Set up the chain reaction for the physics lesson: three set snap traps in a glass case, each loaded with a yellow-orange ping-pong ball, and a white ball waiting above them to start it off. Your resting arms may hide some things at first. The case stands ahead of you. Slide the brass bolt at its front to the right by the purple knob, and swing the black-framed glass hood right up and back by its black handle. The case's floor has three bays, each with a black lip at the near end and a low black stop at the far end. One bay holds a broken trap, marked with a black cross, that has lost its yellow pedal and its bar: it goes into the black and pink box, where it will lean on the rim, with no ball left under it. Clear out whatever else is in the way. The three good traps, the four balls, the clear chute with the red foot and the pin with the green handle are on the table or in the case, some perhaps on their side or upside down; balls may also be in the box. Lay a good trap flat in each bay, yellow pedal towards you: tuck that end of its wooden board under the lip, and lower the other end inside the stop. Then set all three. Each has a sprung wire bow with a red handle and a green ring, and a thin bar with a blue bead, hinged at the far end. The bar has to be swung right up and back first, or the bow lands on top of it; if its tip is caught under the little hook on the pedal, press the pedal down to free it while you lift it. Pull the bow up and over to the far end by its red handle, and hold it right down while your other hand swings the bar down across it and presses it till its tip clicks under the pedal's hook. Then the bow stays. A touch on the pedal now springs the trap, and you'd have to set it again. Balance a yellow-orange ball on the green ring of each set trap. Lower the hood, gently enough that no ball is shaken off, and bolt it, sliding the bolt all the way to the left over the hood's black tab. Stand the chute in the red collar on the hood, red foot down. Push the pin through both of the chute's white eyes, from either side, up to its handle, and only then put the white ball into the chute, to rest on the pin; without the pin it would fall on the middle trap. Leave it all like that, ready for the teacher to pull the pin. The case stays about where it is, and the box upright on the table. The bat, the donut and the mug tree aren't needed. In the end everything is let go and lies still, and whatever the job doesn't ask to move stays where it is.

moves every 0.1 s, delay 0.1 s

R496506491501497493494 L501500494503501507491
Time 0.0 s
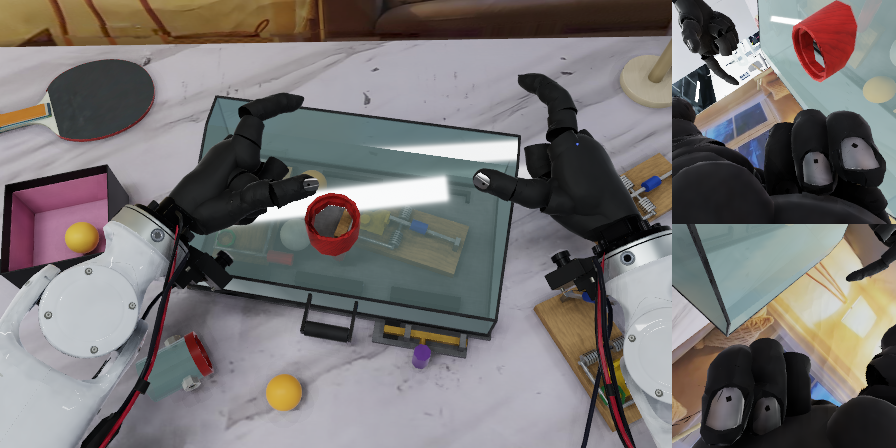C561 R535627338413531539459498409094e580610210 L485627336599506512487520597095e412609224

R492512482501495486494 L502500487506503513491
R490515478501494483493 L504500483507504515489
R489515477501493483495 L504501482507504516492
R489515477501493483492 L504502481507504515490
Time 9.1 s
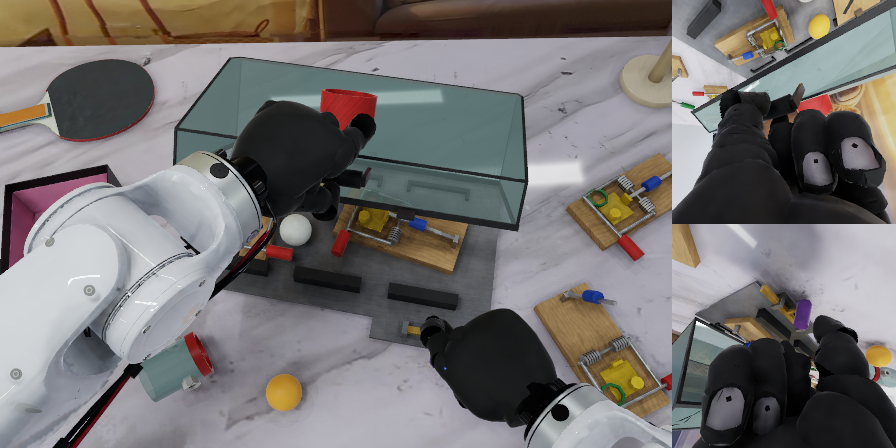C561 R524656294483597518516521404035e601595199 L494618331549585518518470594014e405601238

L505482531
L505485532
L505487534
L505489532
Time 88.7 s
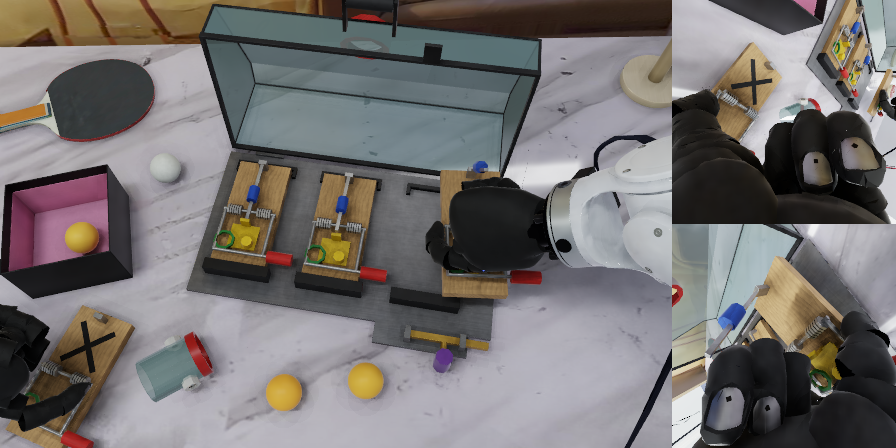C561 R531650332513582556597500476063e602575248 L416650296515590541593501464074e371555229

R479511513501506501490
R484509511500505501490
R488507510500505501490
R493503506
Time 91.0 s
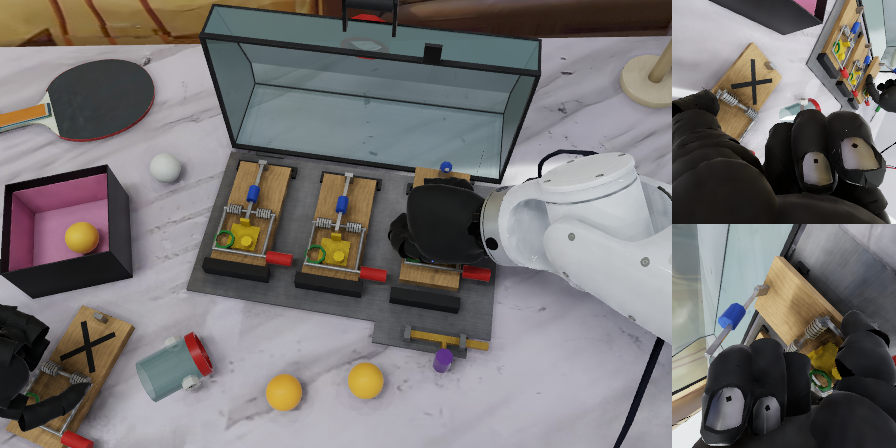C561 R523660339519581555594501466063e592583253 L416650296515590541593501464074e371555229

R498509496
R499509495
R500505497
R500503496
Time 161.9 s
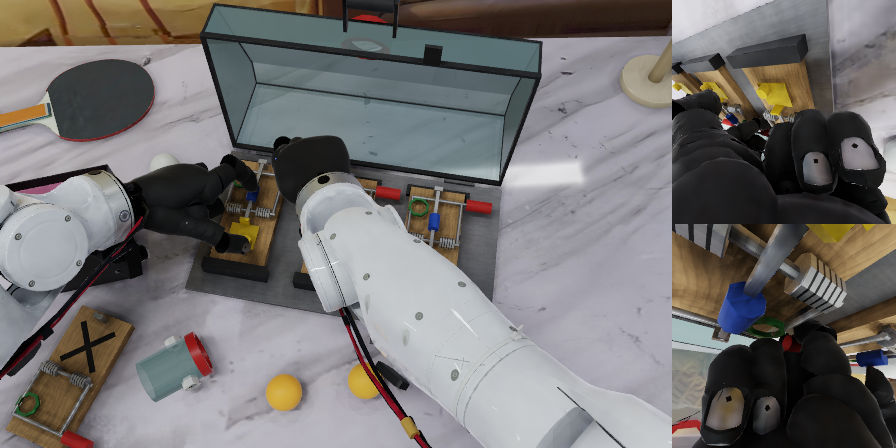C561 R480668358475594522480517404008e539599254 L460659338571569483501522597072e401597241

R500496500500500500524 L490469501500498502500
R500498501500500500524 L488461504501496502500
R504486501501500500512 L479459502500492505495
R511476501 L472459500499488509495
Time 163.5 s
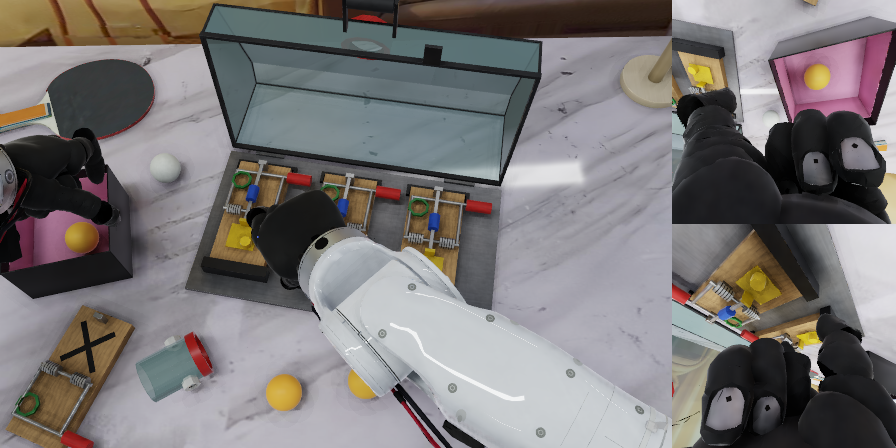C561 R479656325483598509514512402039e568605244 L425640336546589501451523584056e384584232

R507500473499493495508 L484500500499493505500
R505499467499491494500 L480501501500492506500
R505500479499495496500 L488499501500495504500
R505499480500495496507 L488503501499495504500
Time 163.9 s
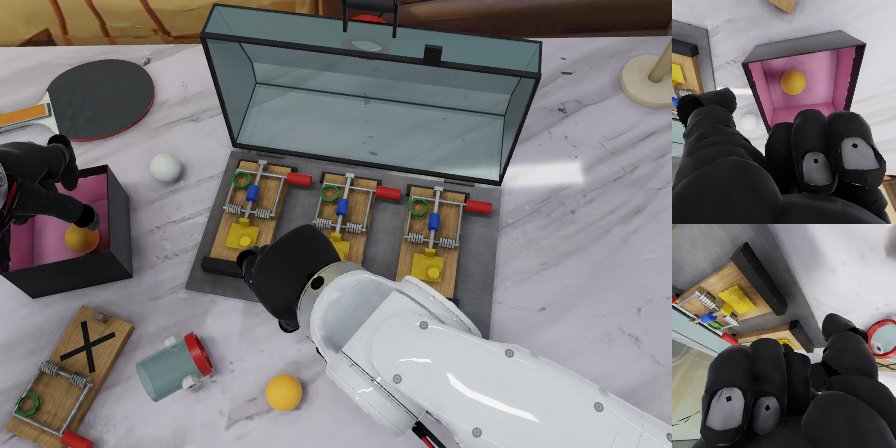C561 R478655313488599505526508404046e573604241 L417642335538592504442521578056e383583232

R506500474499493494507 L484508501499493505500
R504500469499491495500 L484510501499492505500
R504500480500494496500 L491506501500495503500
R506501484499496496508 L499500503
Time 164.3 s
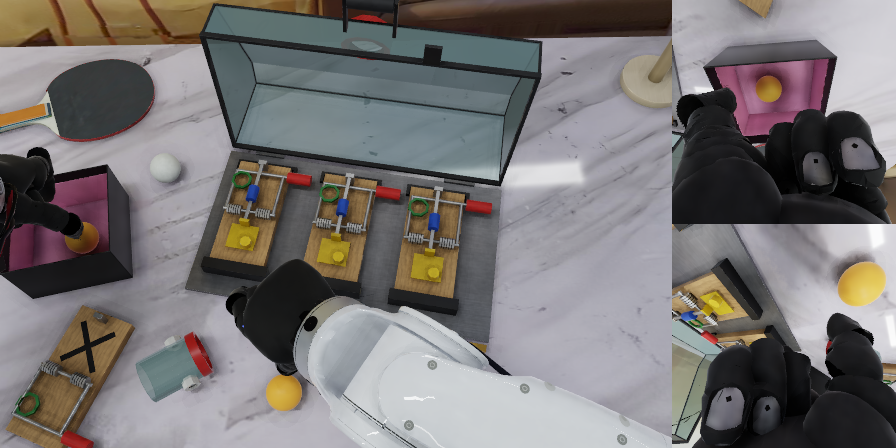C561 R478654302493600503537505407052e577604240 L410647334531595505432518572056e384584232

R505500486499496497508 L502496504
R505500487500497497500 L503496503
R505502489500498497500 L502495504
R505502492500498498500 L502495504
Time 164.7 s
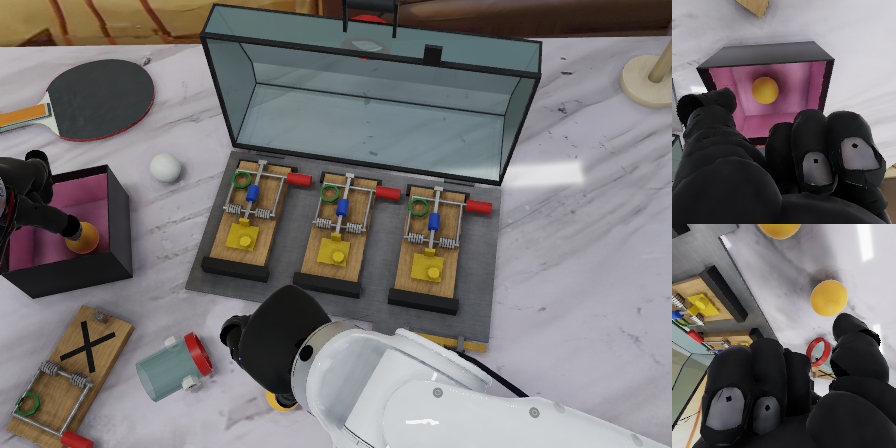C561 R478654295496600501544502410058e579603239 L410647334530595505432518571056e384584233

R505501495500499498500 L503495503
R506501497500499497500 L503496503
R505501497 L502497502
R505501498501499498500 L501498501
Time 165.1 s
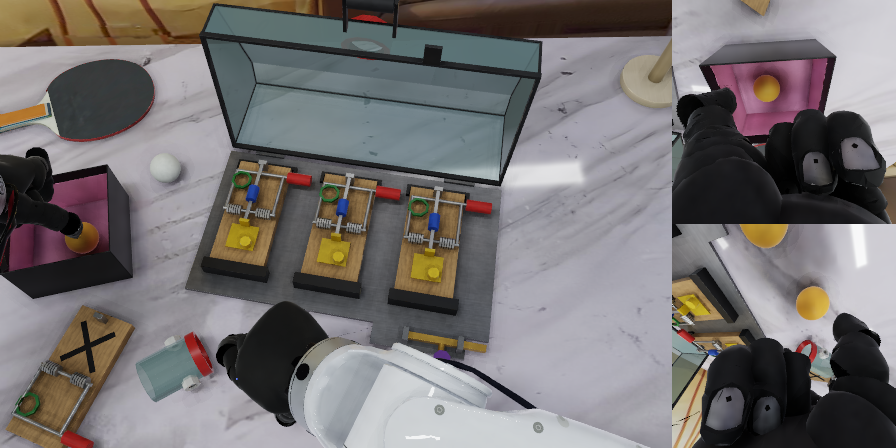C561 R478654291498600500547501412058e580603239 L410647335530595506432517571056e384584233

R505501498
R505502500
R505502502
R506502504
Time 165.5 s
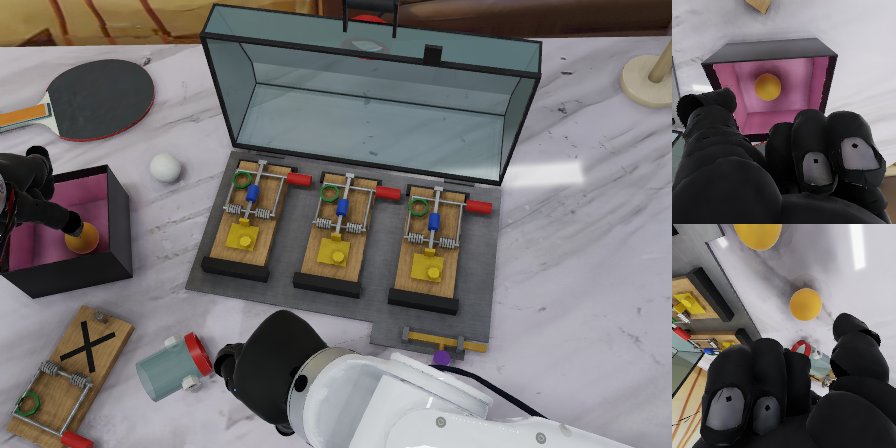C561 R478654289499600500549501413058e580603238 L410646335530595506432517571056e384584233

R506502505
R505502505
R505502505
R504502504
R503501503
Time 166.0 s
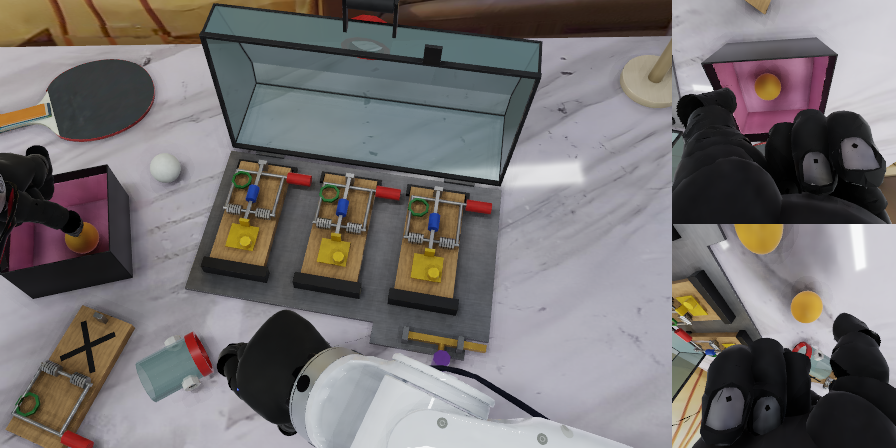C561 R478654289499600500548500412058e581603238 L410646335530595506432517571056e384584233

R501500502
hold
hold
hold
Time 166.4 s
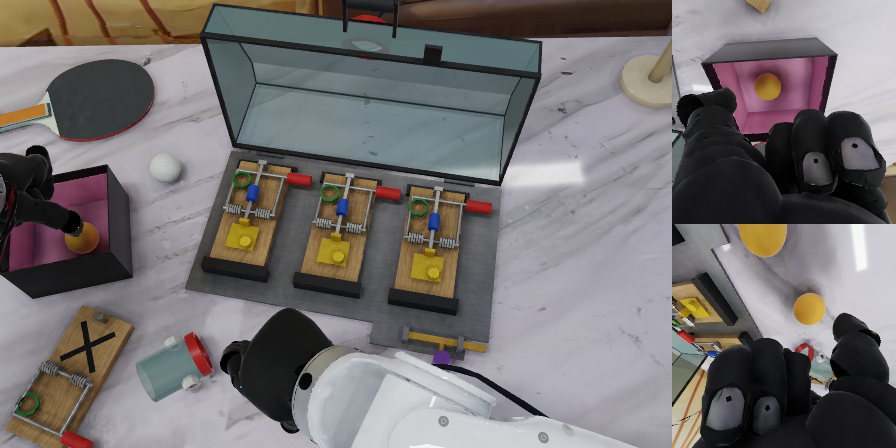C561 R479654289500600500548500412058e581603238 L410646335530595506432517571056e384584233

hold
R500511500
R499519500
R499523497
R498516497
R499513497
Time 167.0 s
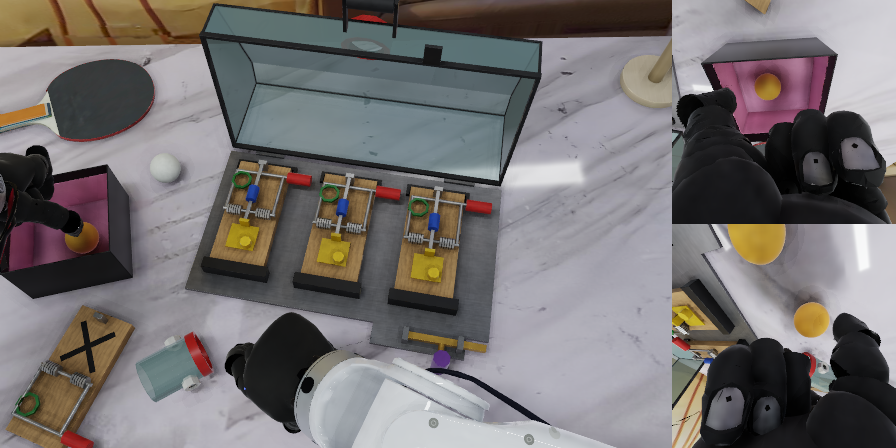C561 R479660290500600501547501412058e580604238 L410646335530595506432517571056e384584233

R499511497
R499511497
R499509497
R499509497
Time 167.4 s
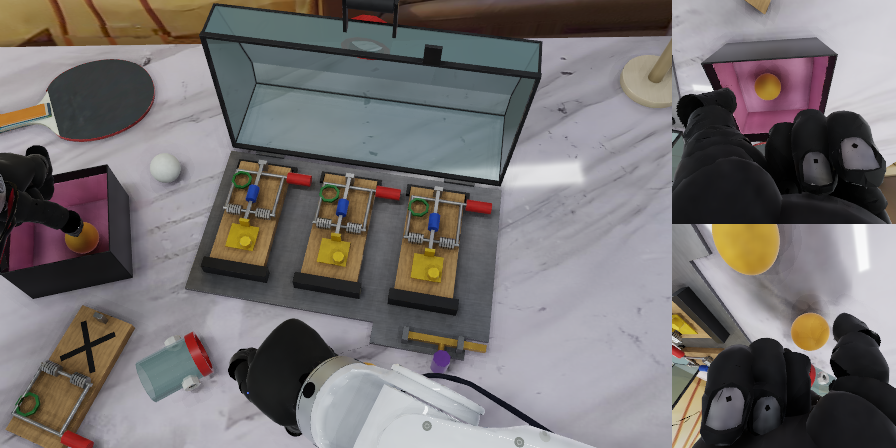C561 R479664290500600501547501412058e579604237 L410646335530595506432517571056e384584233

R499506497
R499506497
R498507498
R498506497499499500495
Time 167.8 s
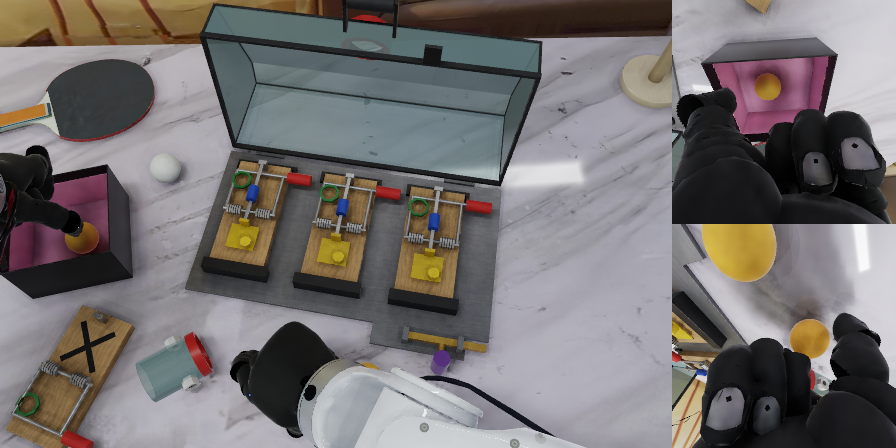C561 R479667290500600501547501412058e579605237 L410646335530595506432517571056e384584233

R499503497499499500495
R499501497499499500492
R499500498499500500492
R499500498500500500492
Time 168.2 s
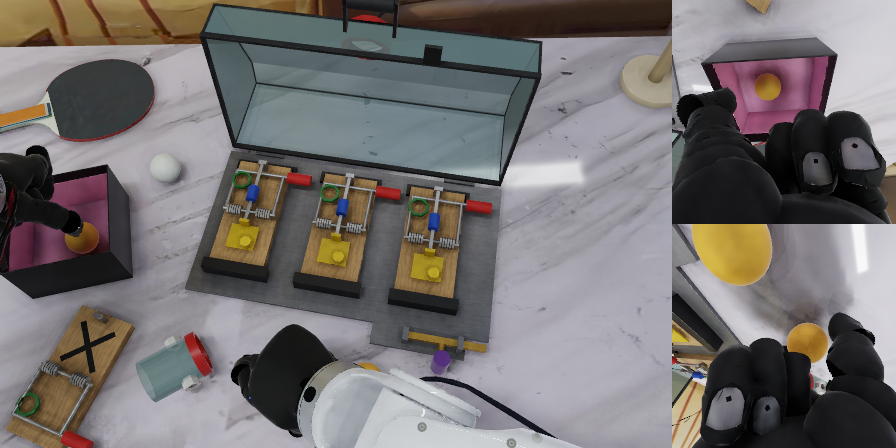C561 R479668290500600500548500412051e578605237 L410646335530595506432517571056e384584233

R498500499500500500492
R499500498500499500492
R500500499500500500492
R500500500500500500492
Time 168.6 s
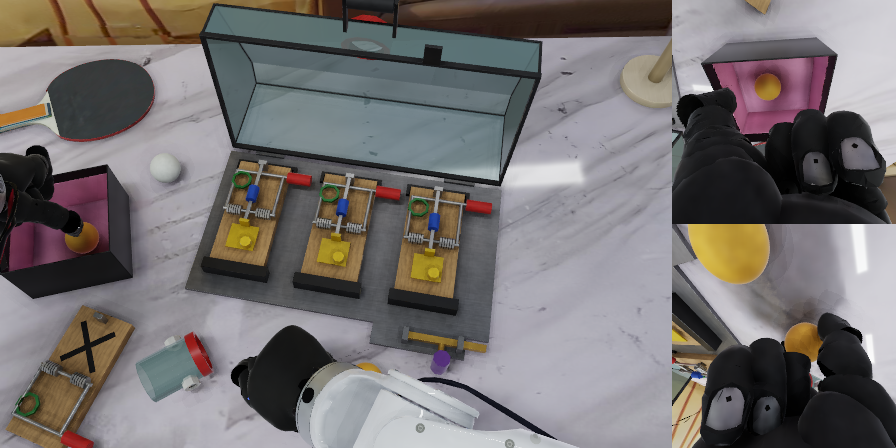C561 R479668290500600500548500412037e578605237 L410646335530595506432517571056e384584233

R500500500500500500492
R500500499500500500492
R500500500500500500495
R500500500500500500495
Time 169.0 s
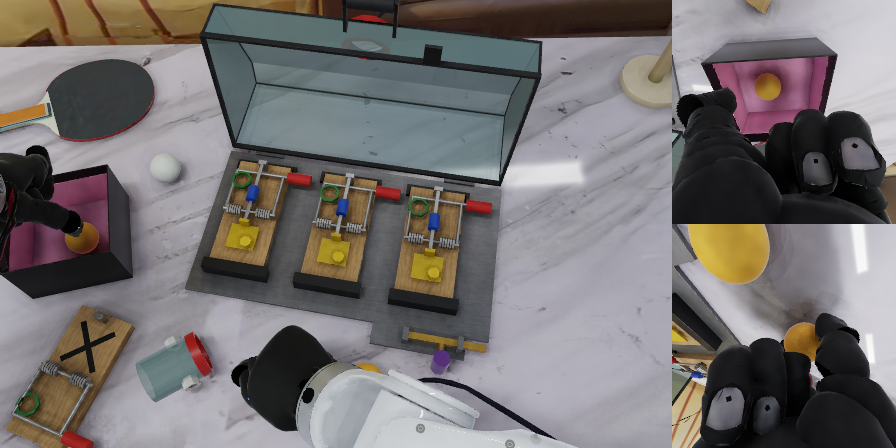C561 R479668290500600500548500412035e578605237 L410646335530595506432517571056e384584233

R500501500500500500506
hold
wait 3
R502485508500502500500
R503470517500503500500
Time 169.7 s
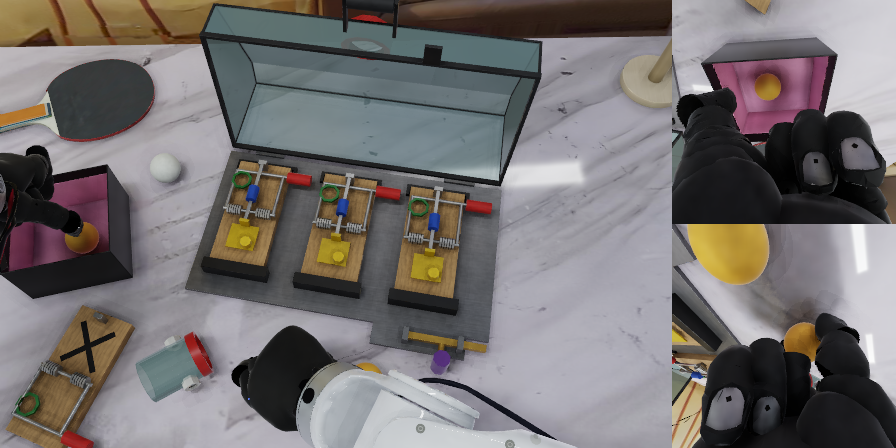C561 R479667290500600500547499412035e578605237 L410646335530595506432517571056e384584233

R503473530501505501500
R505487537501507501500
R507496539500508500500
R505497527501505500500
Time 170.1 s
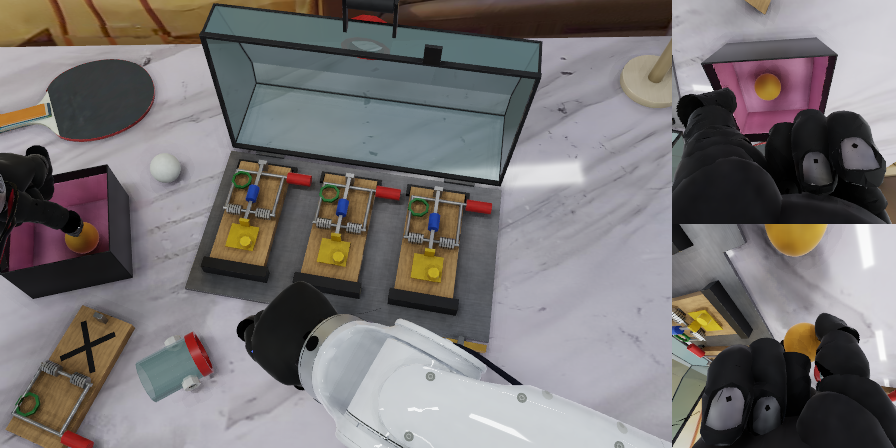C561 R481660301500600500541500409035e577603240 L410646335530595506432517571056e384584233

R504495527501505500500
R505494531500506500500
R506491539500507500500
R504493527500504500500
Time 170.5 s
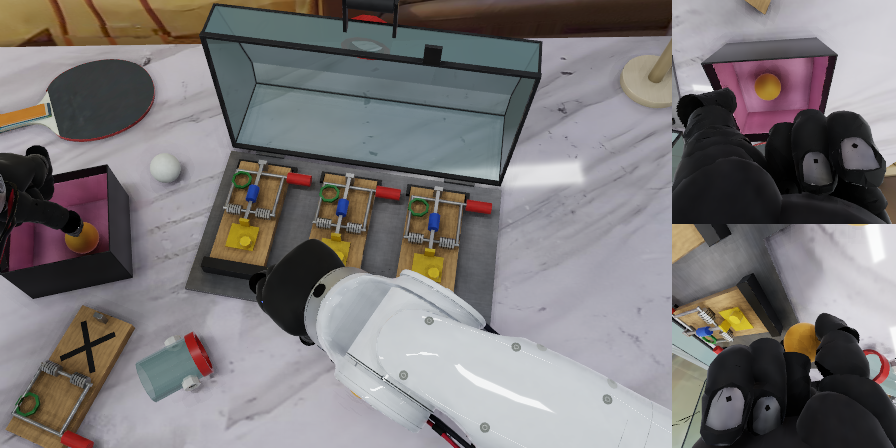C561 R483659312500600500533500406035e574603244 L410646335530595506432517571056e384584233

R504493527501504500500
R505493532500506500500
R507491538500507500500
R504493527501505500500
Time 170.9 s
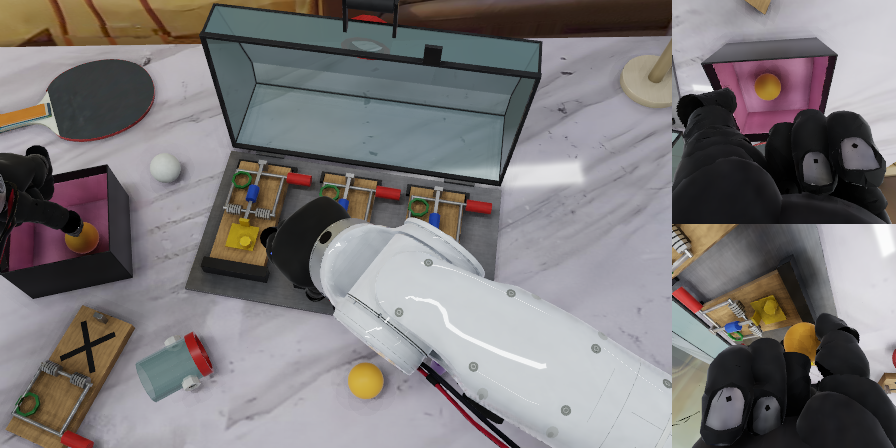C561 R485657324500600499526499403035e571601248 L410646335530595506432517571056e384584233

R504494526501505500500
R505493532500505500500
R506491537500506500500
R505493528501505500500
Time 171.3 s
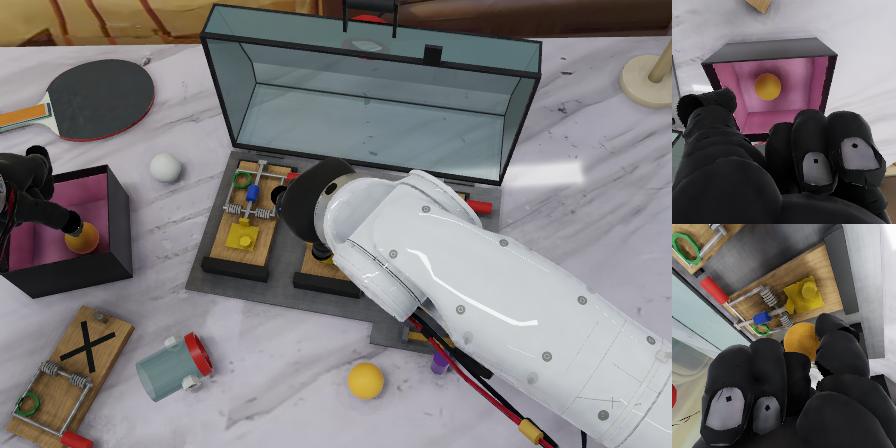C561 R488655335500600499519499402035e566599253 L410646335530595506432517571056e384584233

R503496522501504500500
R503498520500504500500
R503497519500504501500
R502497516500503501500
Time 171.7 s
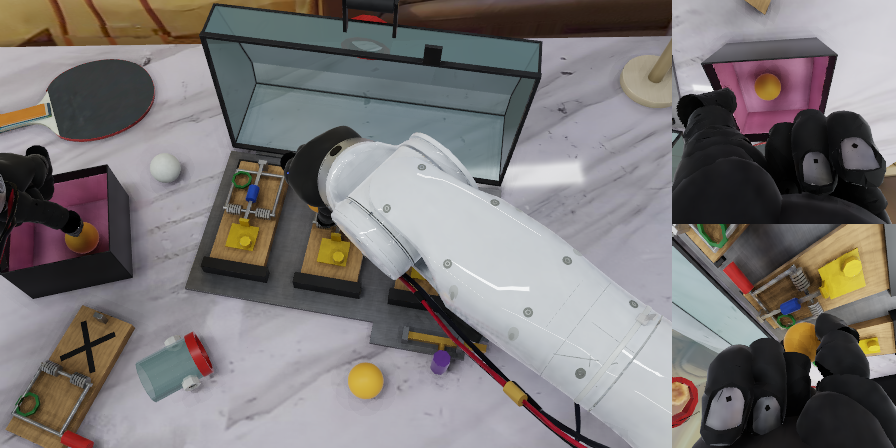C561 R490654344500600500513500401035e562597256 L410646335530595506432517571056e384584233

R502498513500503500500
R501497511
R500497510
R501498509500502500500
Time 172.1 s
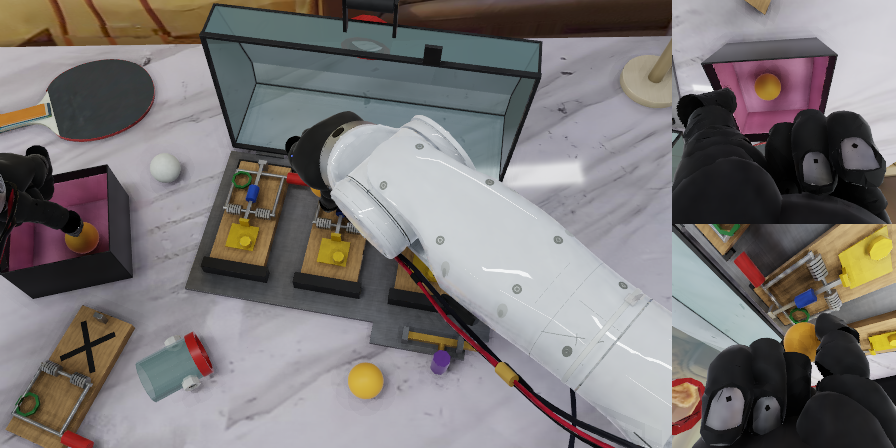C561 R491654349500600500510500401035e560596258 L410646335530595506432517571056e384584233

R501498508
R501498508500502501500
R500498507
R500498504
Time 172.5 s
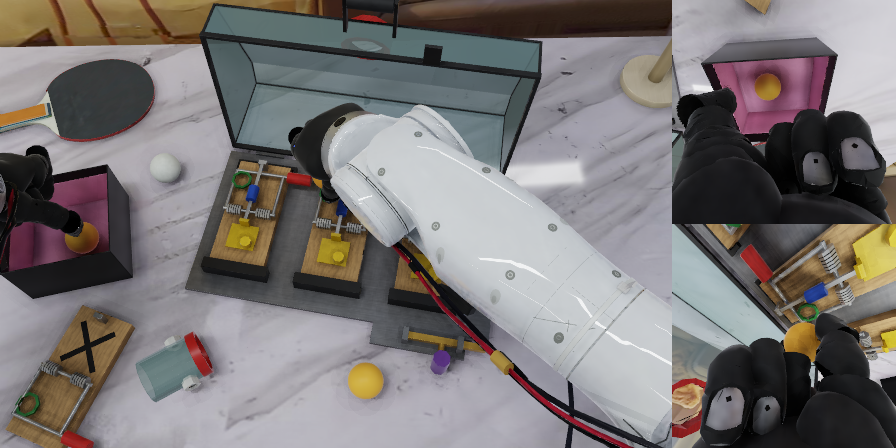C561 R491654352500600500508500400035e558595259 L410646335530595506432517571056e384584233

R499498501
R499498501
R499498501
R499498501
R499498501
hold
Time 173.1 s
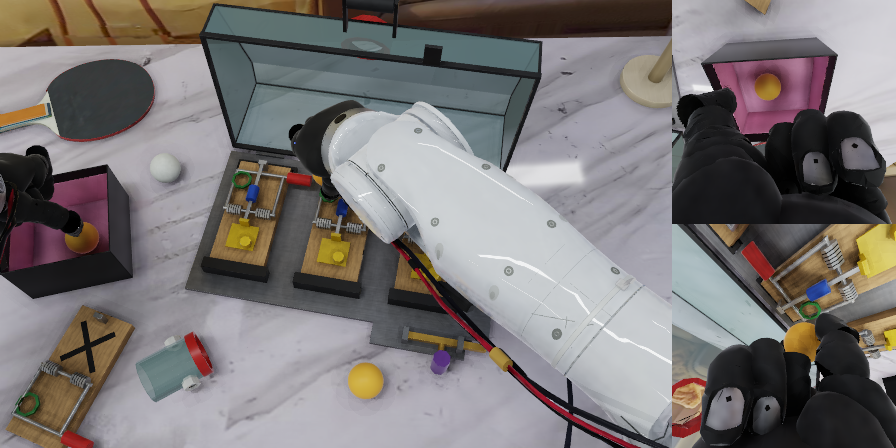C561 R491654352500600500507500400035e557595260 L410646335530595506432517571056e384584233

hold
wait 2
R501506499
R501510498
R501513496
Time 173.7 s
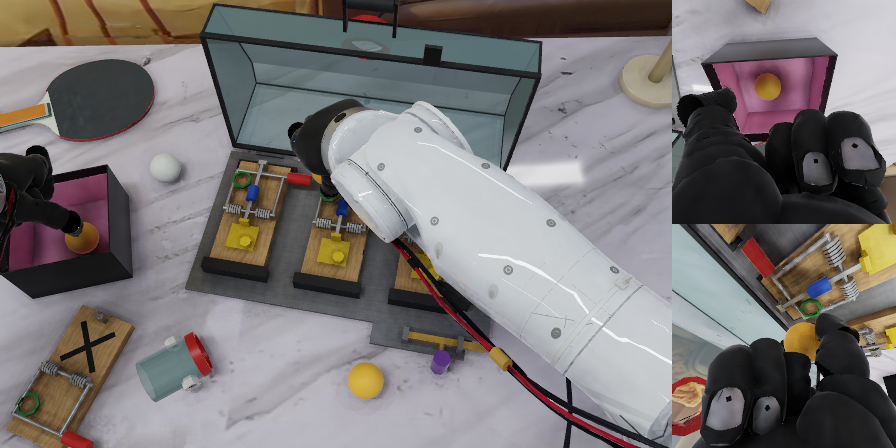C561 R491654352499600500507500400035e557595260 L410646335530595506432517571056e384584233

R500509496
R500507498
R500508499
R501509498
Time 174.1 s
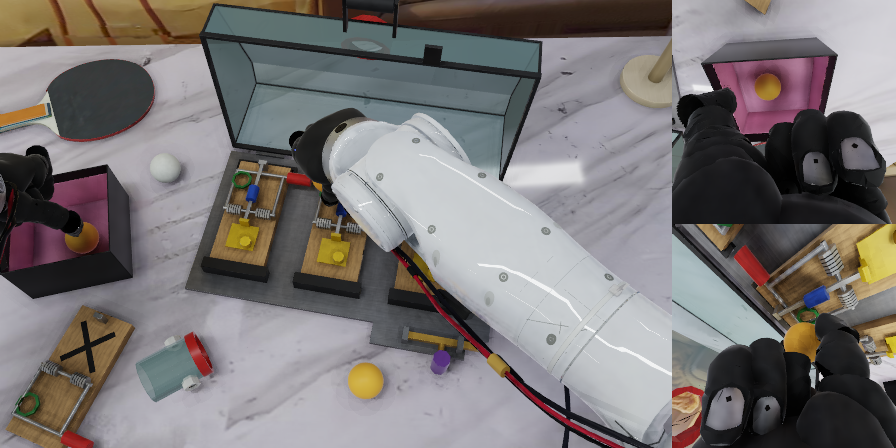C561 R491657352499600500507500400035e557595259 L410646335530595506432517571056e384584233

R501509497
R500509498
R500507499
R500504499
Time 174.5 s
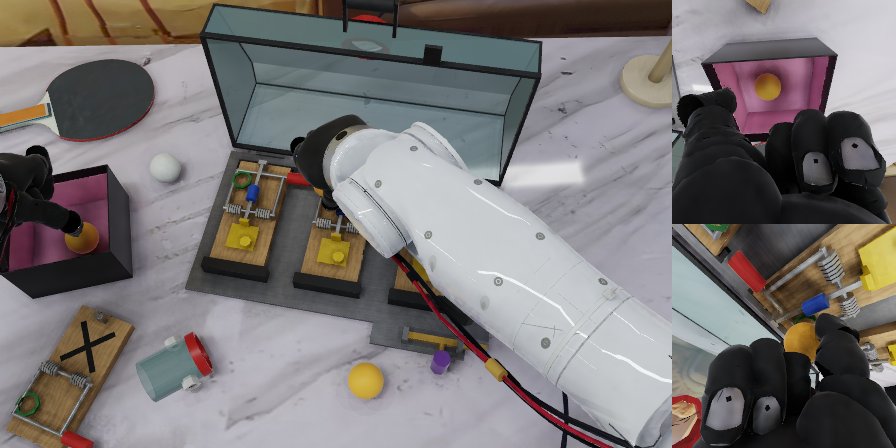C561 R491660352499600500507500400035e556596259 L410646335530595506432517571056e384584233

R500502499
hold
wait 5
R501500500500500500514 L500508504499501508500
R500500500500500500512 L501515508499501515500
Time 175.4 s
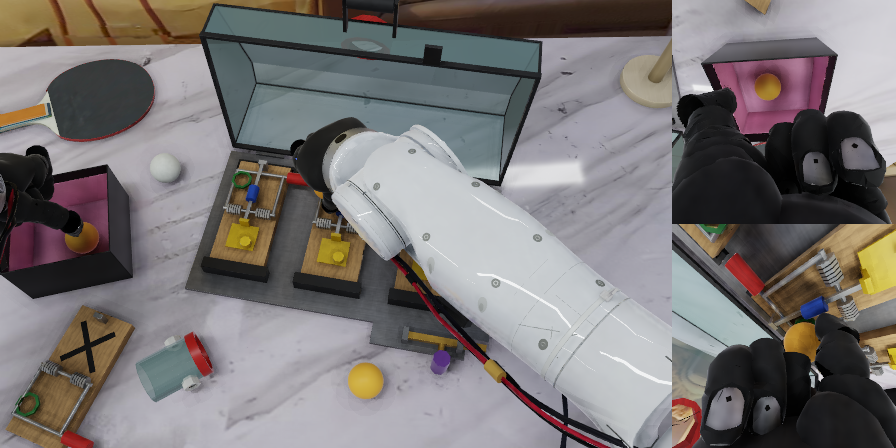C561 R491660351500600500507500400036e556596259 L410647335528596506432515571056e384584233

R500494500500500500517 L506520506498501511500
R500488500500500500514 L505521503499501505500
R501479501501500500506 L501521501
R501473502 L500521500
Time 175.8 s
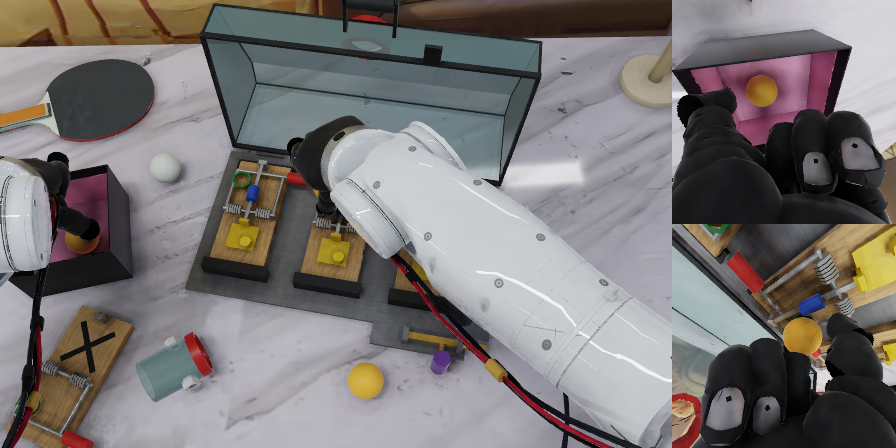C561 R491658351500600499508499400052e557596259 L411654337515599505431507572056e389587238

R503474490501496500500 L500522498
R505478476500493501500 L500522498
R504489481500495501500 L501514498
R504498479500494500500 L501508498
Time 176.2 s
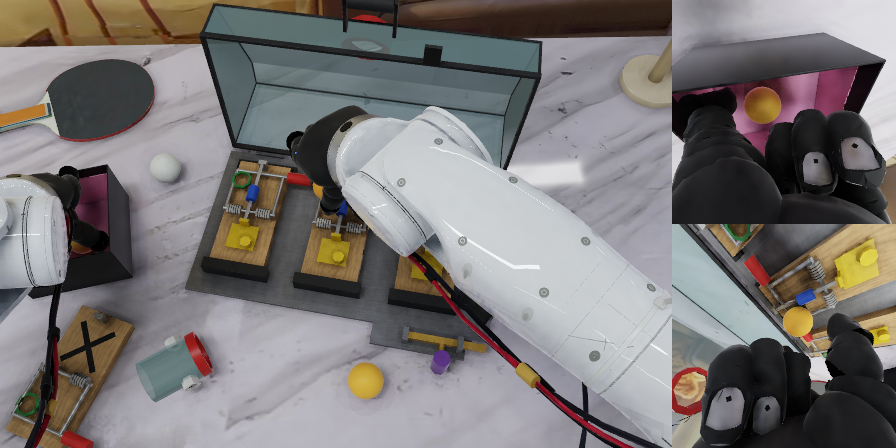C561 R492649346500600500513500401052e565596257 L411661337515599505431506572056e391590238

R506502470500491500500 L500504500
R508505466500491500500 L500505499
R507504465500490500500 L500505499
R506503464499490500500 L501505499
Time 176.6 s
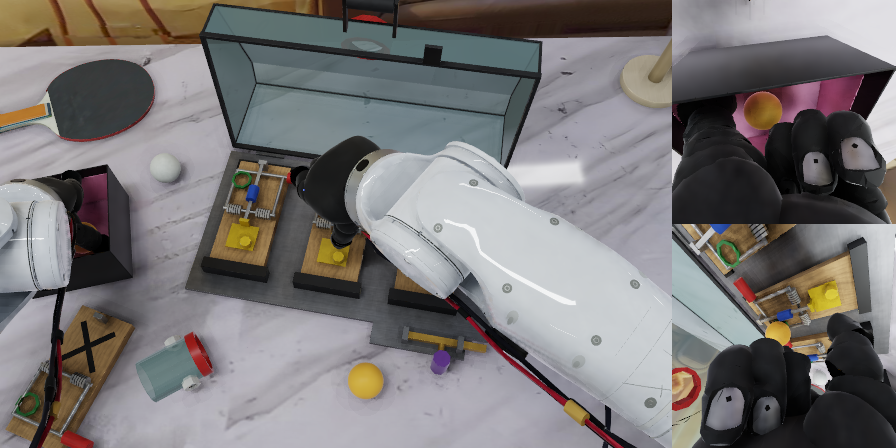C561 R494650334500600501525501403052e573598251 L411663337515599505431506572056e392591238

R507503465499491500500 L501505499
R507503465500490500505 L501504500
R507504464500489500505 L500503499
R507504465500490500500
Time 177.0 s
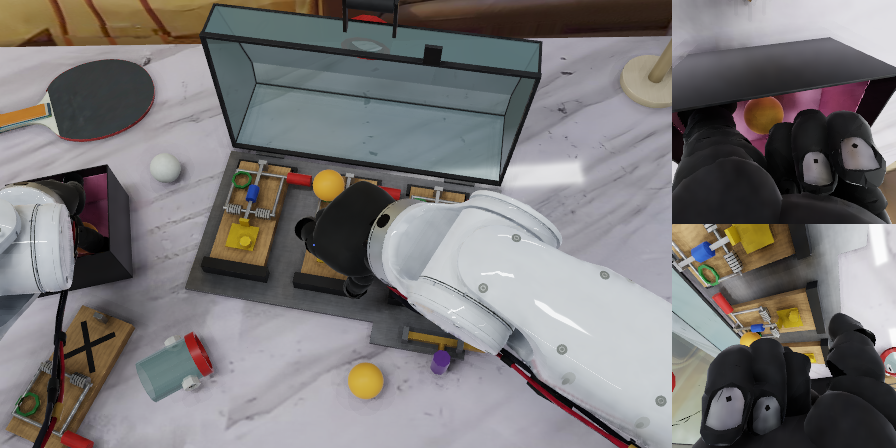C561 R496651320500600500539500408054e583598245 L411664337515599505431507572056e392591238

R507503465500491500500
R507503465500491500500
R507504468499491500500
R505503480499494500500 Le503504498
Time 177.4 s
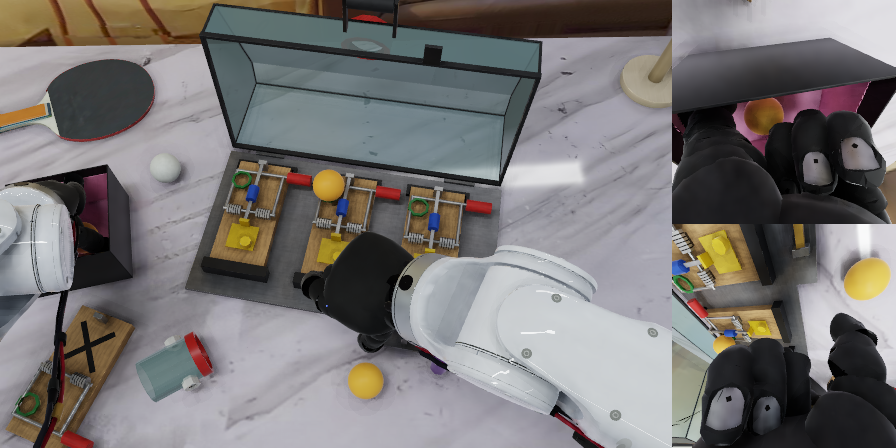C561 R498652306500600500551500414055e591596239 L411664337515599505431507572056e392591238

R504501484500496500500 Le503504498
R503500483500495500500
R503502483500495500500
R503501487500497500500
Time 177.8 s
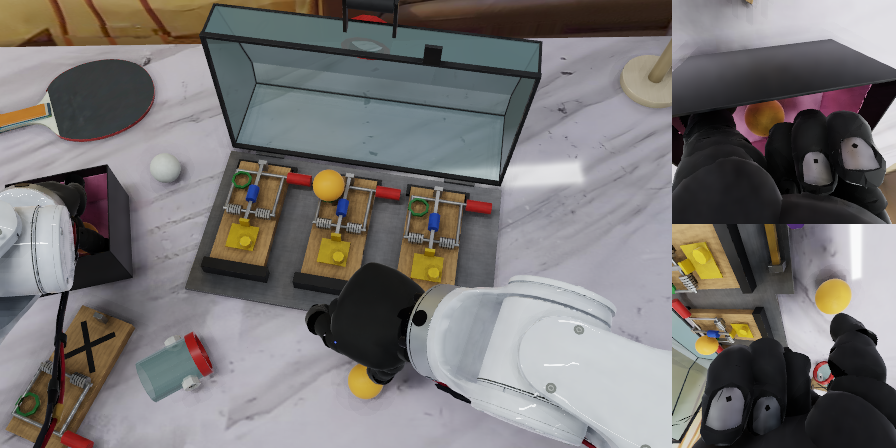C561 R500653299500600500557500418055e595594235 L411665337515599505431507572056e393592237

R503501489500497500500
R502501491
R503501492500498500500
R502500492500498500500
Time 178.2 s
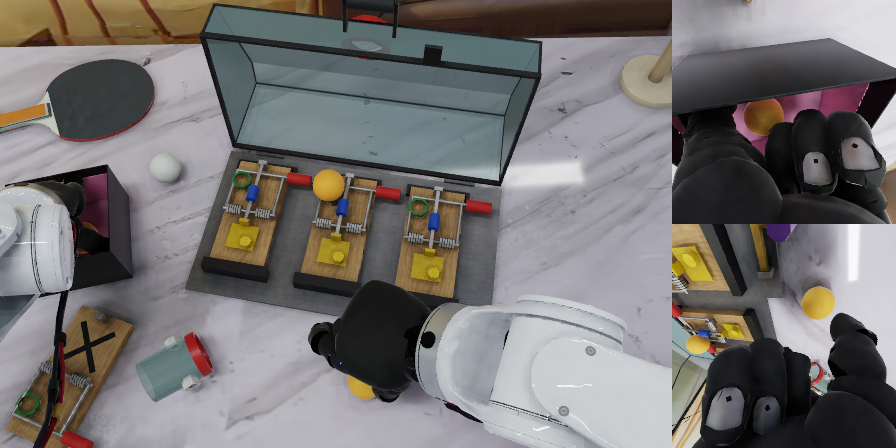C561 R500653295500600500560501420055e597593234 L411664337515599505431507572056e393592237

R502500493500498499500
R501501494
R501501497
hold
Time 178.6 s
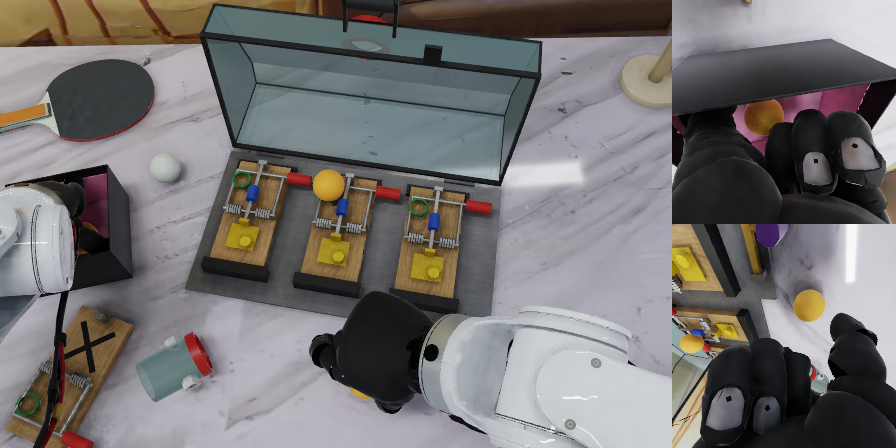C561 R501653293500600500562500421055e598593233 L411664337515599505431507572056e393592237

hold
hold
R501510500
R501519500
R502523499
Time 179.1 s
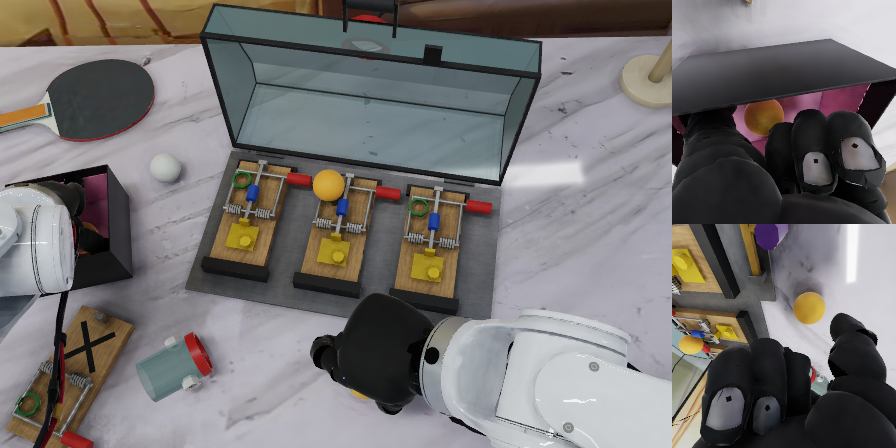C561 R501656293500600501562501422055e598593232 L411664337515599505431507572056e393592237

R501516500
R500513500
R499511500
R499510499
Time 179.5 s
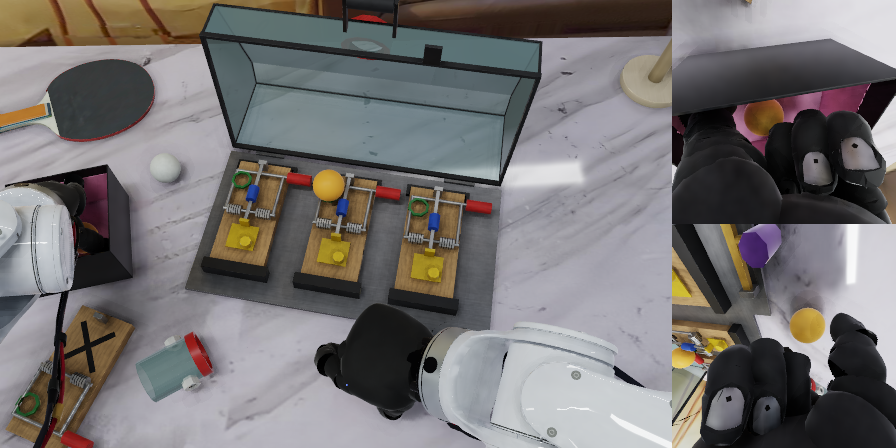C561 R501662293500600501562500421055e597595232 L411664337515599505431507572056e393592237

R500509500
R500508500
R500506500
R499506500
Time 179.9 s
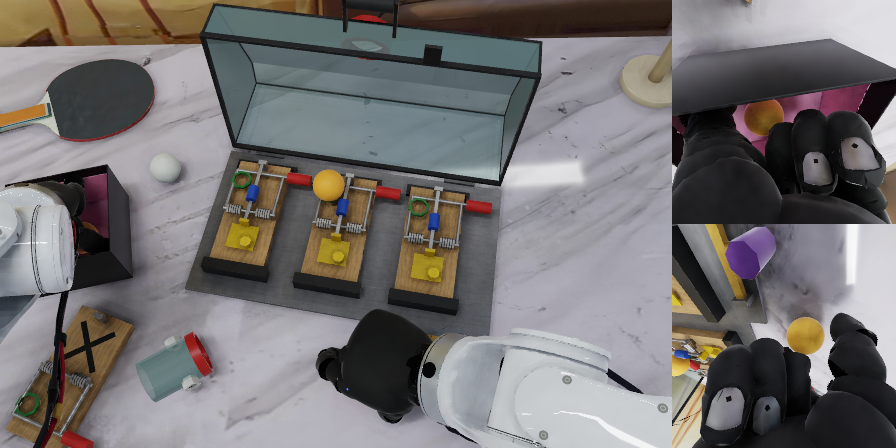C561 R502665293500600500562500421055e596596232 L411664337515599505431507572056e393592237

R499507500
R499505500499499500495 L500500500500500500495
R499502500499499500495 L500500500500500500495
R499499501500500501492 L500500500500500500492
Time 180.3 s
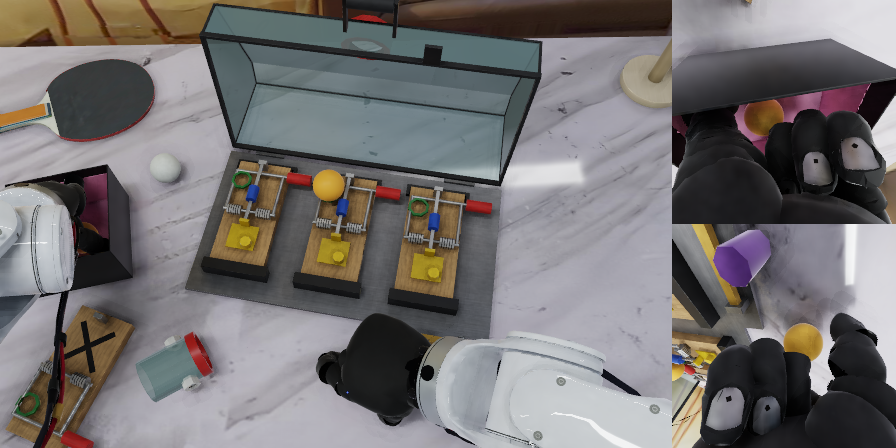C561 R502667292501600500562499422055e595596232 L411664337515599505431507572052e393592237

R499499501500500501492 L500500500500500500492
R500500501500500500492 L500500500500500500492
R500500500500500500492 L500500500500500500492
R500499501500500500492 L500500500500500500492
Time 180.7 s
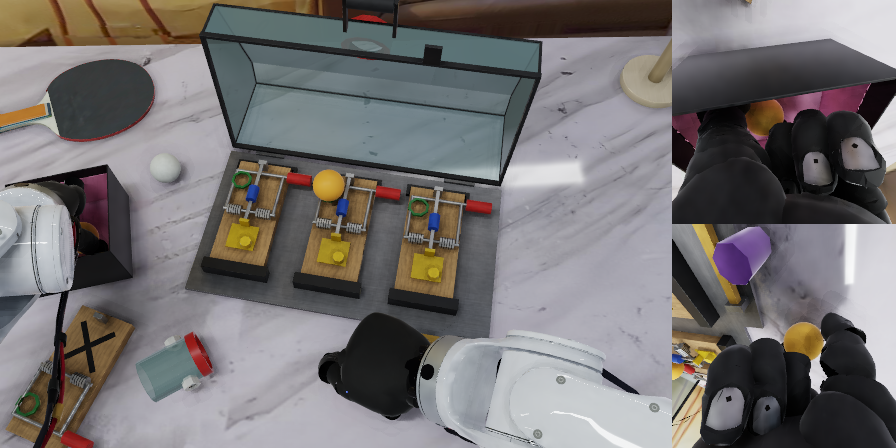C561 R501667292500600500563500422041e595596232 L411664337515599505431507572038e393592237

R500499501500500500492 L500500500500500500492
R500500500500500500492 L500500500500500500492
R500500500500500500492 L500500500500500500495
R500500500500500500495 L500500500500500500495
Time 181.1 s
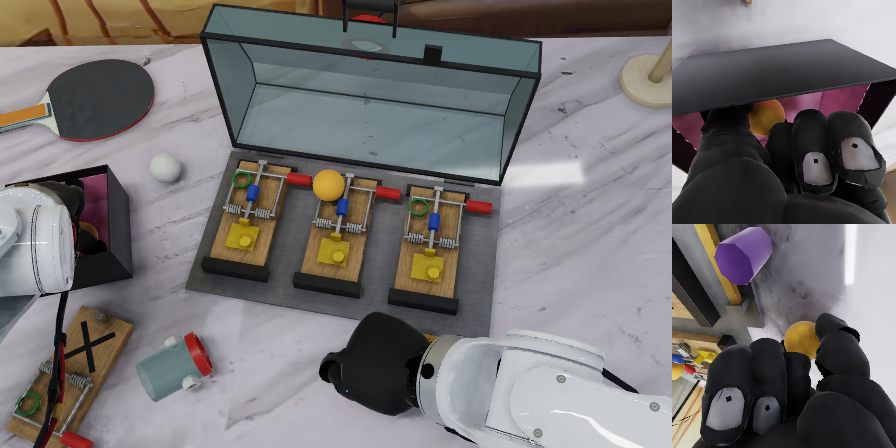C561 R501667293500600500563500422036e595596232 L411664337515599505431507572035e393592237

R500500500500500500495 L500500500500500500506
R500500500500500500506
hold
hold
